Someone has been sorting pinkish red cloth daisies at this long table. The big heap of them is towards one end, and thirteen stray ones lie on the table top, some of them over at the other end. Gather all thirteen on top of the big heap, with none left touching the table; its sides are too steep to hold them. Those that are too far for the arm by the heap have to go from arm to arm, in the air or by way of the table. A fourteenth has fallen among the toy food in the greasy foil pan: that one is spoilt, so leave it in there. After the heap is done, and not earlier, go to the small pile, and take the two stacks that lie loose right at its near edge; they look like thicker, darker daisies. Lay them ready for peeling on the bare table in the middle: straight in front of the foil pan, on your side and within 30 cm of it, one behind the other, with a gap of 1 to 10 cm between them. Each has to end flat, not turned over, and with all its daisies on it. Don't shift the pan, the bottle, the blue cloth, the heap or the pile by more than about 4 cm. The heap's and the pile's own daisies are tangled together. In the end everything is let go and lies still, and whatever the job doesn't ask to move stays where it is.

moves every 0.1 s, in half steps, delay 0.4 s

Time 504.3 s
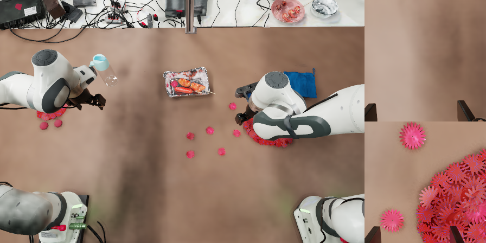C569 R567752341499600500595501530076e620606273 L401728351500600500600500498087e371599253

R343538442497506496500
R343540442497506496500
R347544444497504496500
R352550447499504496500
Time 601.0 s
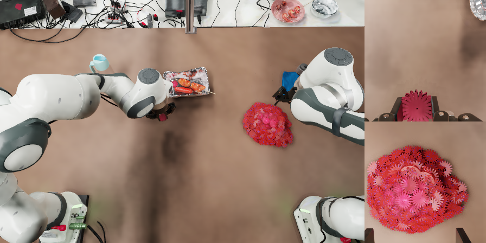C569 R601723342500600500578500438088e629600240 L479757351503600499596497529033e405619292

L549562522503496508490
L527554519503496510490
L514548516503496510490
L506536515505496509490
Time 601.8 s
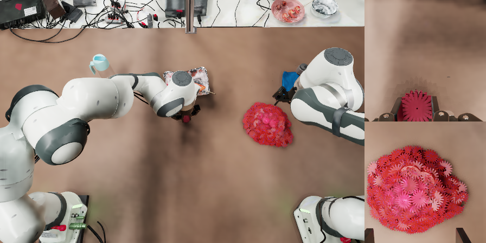C569 R601723342500600500578500438088e629600240 L501767353504600498596497526033e417633298

L495514509505496509490
L495514509505496509490
L495516509505496509490
L495514509503496508490
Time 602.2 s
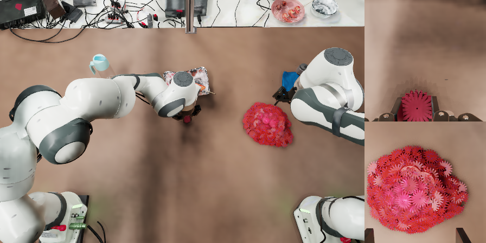C569 R601723342500600500579500438088e629600240 L501768353504600498596497526033e418635299

L497512506
L499506504
hold
hold
hold
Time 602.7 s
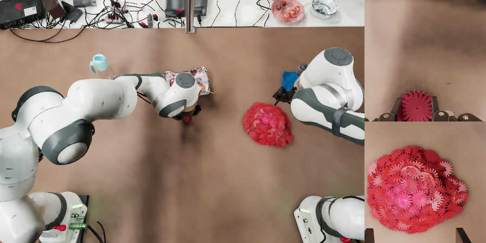C569 R601723342500600500579500438088e629600240 L501769354500600499596500528033e419636299

hold
hold
L498498498500500500521
L498496498500500500521
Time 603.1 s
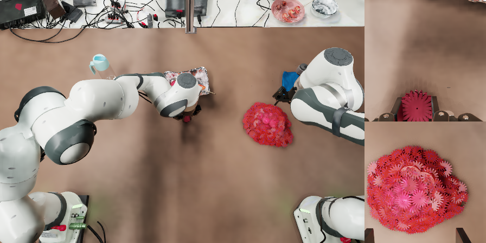C569 R601723342500600500579500438088e629600240 L501770354499600499596501529033e420637299

L492484499500500500521
L488470498500500500514
L455454496
L423442494
L376444490500502498500
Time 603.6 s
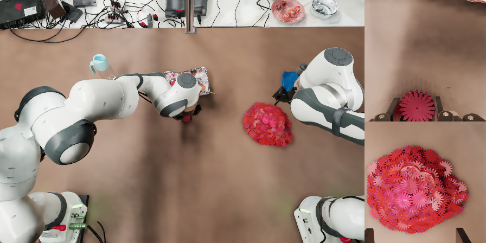C569 R601723342500600500579500438088e629600240 L501770354499600499596501529045e420637299

L337448485500504498500
L316462482499508496500
L307470477499510494500
L309478473499510494500
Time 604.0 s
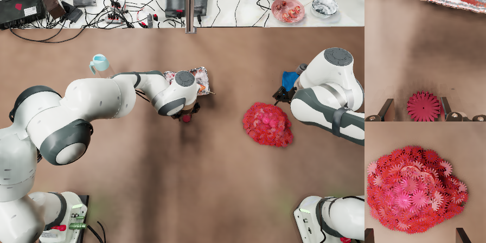C569 R601723342500600500579500438088e629600240 L495766355498600500595502530054e416632298

L314480470501510494500
L320480467501510492500
L322478469501510492500
L325478471501508492500
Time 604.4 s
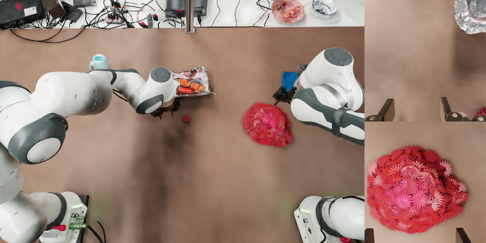C569 R601723342500600500579500438088e629600240 L469763356496600499596504528054e405621295

L325476473503508492500
L327476475503508492500
L329478474503510492500
L331478476503510492500
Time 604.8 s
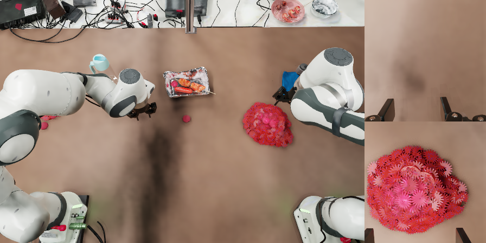C569 R601723342500600500579500438088e629600240 L446763355496600498597504526054e395614292

L334478478505510491500
L334478480505508491500
L336480481507508491500
L336480483507508491500
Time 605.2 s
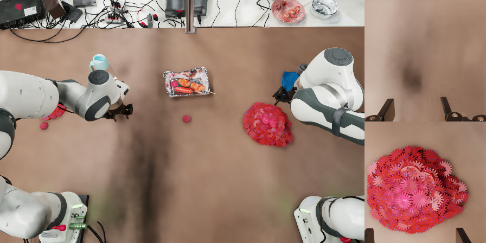C569 R601723342500600500579500438088e629600240 L416763353496600497597504522054e384609287

L336480483507510493500
L336482483507510493500
L337482485507508495500
L339484487507508495500
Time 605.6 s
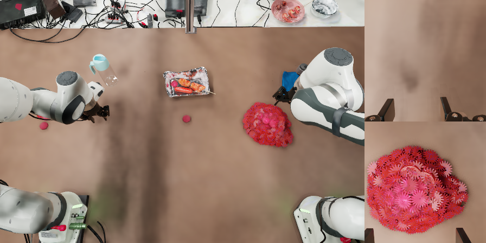C569 R601723342500600500579500438088e629600240 L394762352497600497598503520054e377606284

L339484489507508495500
L341486491507508495500
L342488493507508495500
L356494497508506497500
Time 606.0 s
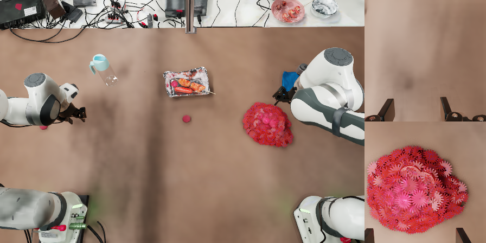C569 R601723342500600500579500438088e629600240 L367761350498600497598503518054e370604281

L369502501506506497500
L402514503504506497500
L426524506504504497500
L454528506
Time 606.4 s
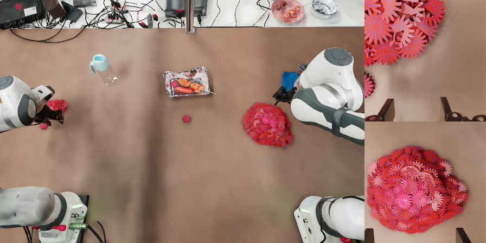C569 R601723342500600500579500438088e629600240 L342760348499600497599502516054e364604280

L473528508504504497500
L485522510504504497500
L491514509506504497500
L493506509506504497500
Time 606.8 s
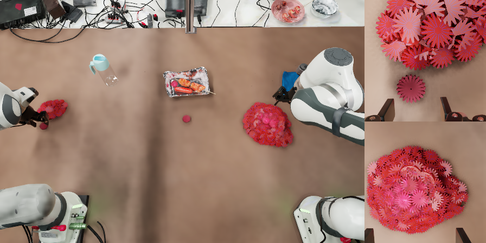C569 R601723342500600500579500438088e629600240 L327761347499600498599501515054e359606282

L495502509506502499500
L495500509506502499500
L497500506506502499500
L497502504506502497500
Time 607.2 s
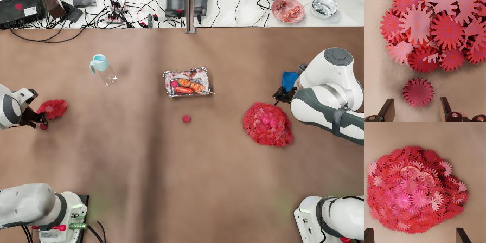C569 R601723342500600500579500438088e629600240 L325764347499600497599501515054e358607285

hold
hold
hold
L504500499
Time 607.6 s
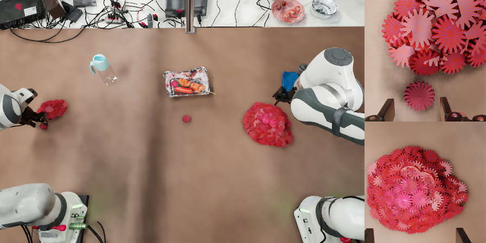C569 R601723342500600500579500438088e629600240 L325764348500600499599500514054e358607285

L504500499
hold
hold
hold
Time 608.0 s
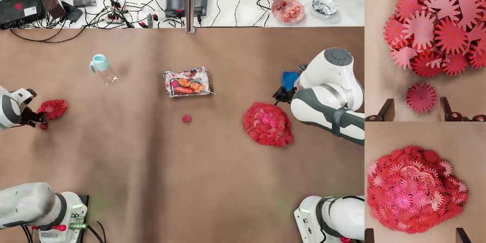C569 R601723342500600500579500438088e629600240 L324764348500600500599500514054e357608286

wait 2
L502512500
L504526499
L502532500
L502534500
L498528500
L498520502
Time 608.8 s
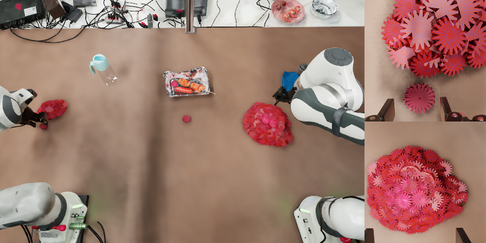C569 R601723342500600500579500438088e629600240 L325765348500600500599500514054e357608286

L497512504
L497508506
L497504508
L497504508
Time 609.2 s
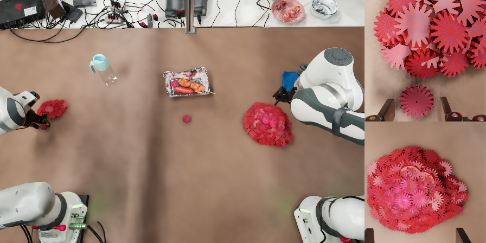C569 R601723342500600500579500438088e629600240 L325769347500600500599500514054e357609289

L497502508
L497502508
L497502506
L497502504
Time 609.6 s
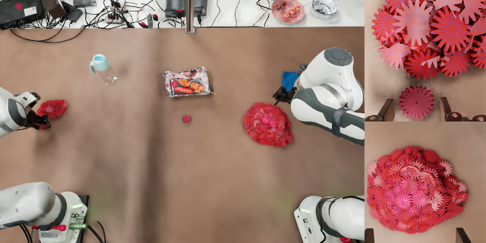C569 R601723342500600500579500438088e629600240 L325770347500600500599500514054e356610290

hold
hold
hold
hold
hold
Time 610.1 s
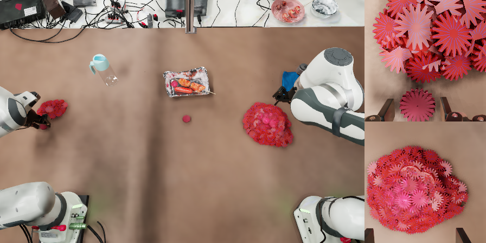C569 R601723342500600500579500438088e629600240 L325770348500600500599500514054e356610291

L502500498500500500460
L502500498500500500460
L502500498500500500460
L502500498500500500460
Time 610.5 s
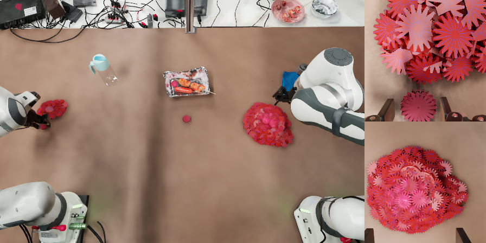C569 R601723342500600500579500438088e629600240 L325770348500600500599500514054e356611291

L502498498500500500465
L502498498500500500466
L504484497500500500466
L508468497
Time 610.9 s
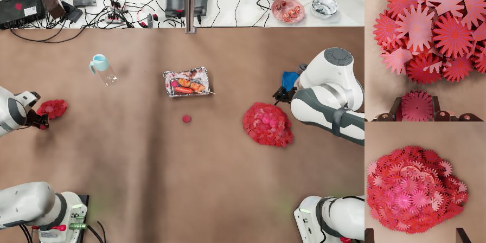C569 R601723342500600500579500438088e629600240 L325770348500600500599500514035e356610291

L534446496
L560426494
L609430486
L644442479
L672460471
L685474467
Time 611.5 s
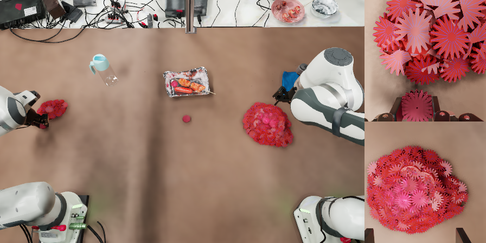C569 R601723342500600500578500438088e629600240 L326768349501600500599499513034e357609289

L687482467
L684484470
L680484474
L677484479503496504490
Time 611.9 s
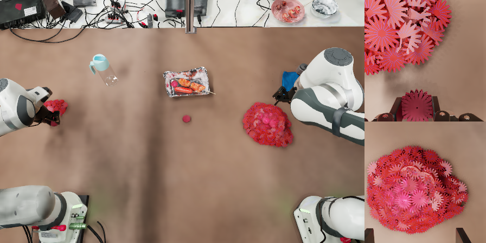C569 R601723342500600500578500438088e629600240 L346762349501600500599499512034e364605282

L675484481503496504490
L675486483503496504490
L676486485503496504490
L676488489503496504490
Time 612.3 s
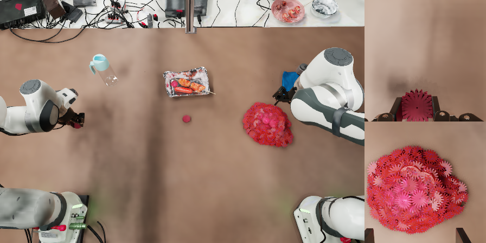C569 R601723342500600500578500438088e629600240 L375762345502600498599498512034e371603278

L676492491503496504490
L677498493501496506490
L679502492499496506490
L681506494499496506490
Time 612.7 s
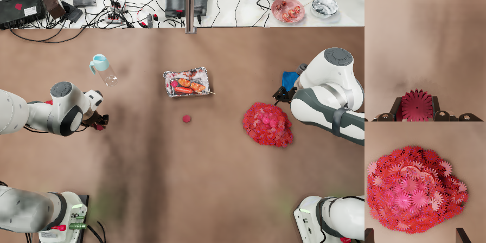C569 R601723342500600500578500438088e629600240 L402761342502600499599498512034e378603277

L681508496499494504490
L681508498499494504490
L681510498501494506490
L682510500501496506490
